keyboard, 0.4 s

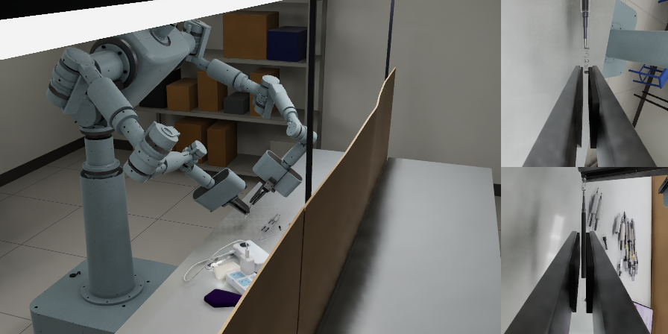R -19 788 1746, 63 68 39, 77 -63 -14, 4. L 13 791 1834, -60 79 15, -77 -61 15, 4. Camera 867, 0 34 94, 100 0 0

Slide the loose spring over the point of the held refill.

R> x4 L> a1 s3 x3
